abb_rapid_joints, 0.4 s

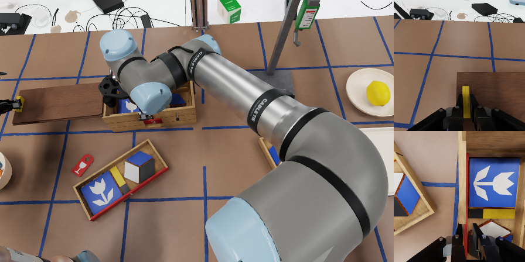R joints 124 -43 63 -110 -91 299, 574 168 77, -1 -1 -100, 100 7 -1, 19. L joints -49 -108 -125 -3 67 29, 600 584 135, 64 5 -77, 8 -100 0, 13. Camera 177 -12 798, 42 4 -91, -2 -100 -5
T_ROB_R: MoveAbsJ [124.1,-42.5,62.6,-109.9,-90.9,299.4], vmax, fine, tool0;
T_ROB_R: g_MoveTo 19.0;
T_ROB_L: MoveAbsJ [-48.9,-108.1,-124.8,-2.7,67.3,28.7], vmax, fine, tool0;
T_ROB_L: g_MoveTo 12.6;

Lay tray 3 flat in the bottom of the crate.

T_ROB_R: MoveAbsJ [124.1,-44.5,60.3,-105.9,-90.9,299.3], vmax, fine, tool0;
T_ROB_R: g_MoveTo 19.3;
T_ROB_L: g_MoveTo 0.0;
